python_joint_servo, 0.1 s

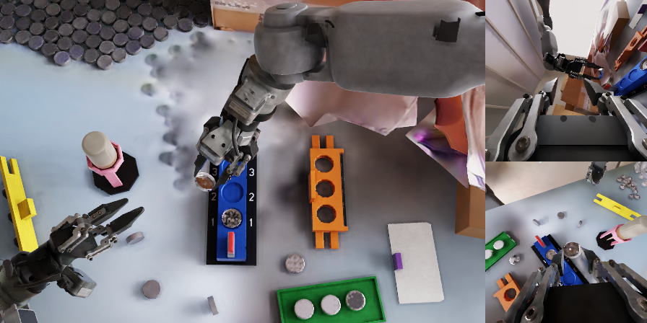R joints -136 -62 88 91 45 8 -53, 398 48 168, -27 48 -84, 71 69 16, 37. L joints 156 19 -66 -97 49 -25 -79, 351 172 240, 31 -92 23, -5 -26 -96, 52. Camera 118 44 1002, 34 -7 -94, -20 -98 0
right.servo_j([-2.377, -1.079, 1.533, 1.580, 0.783, 0.133, -0.925])
right.gripper.move(0.037)
left.servo_j([2.725, 0.325, -1.158, -1.692, 0.860, -0.432, -1.371])
left.gripper.move(0.052)

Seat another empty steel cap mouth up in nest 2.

right.servo_j([-2.286, -1.202, 1.445, 1.658, 0.683, -0.064, -0.882])
right.gripper.move(0.000)
left.servo_j([2.725, 0.326, -1.157, -1.691, 0.859, -0.431, -1.371])
left.gripper.move(0.053)
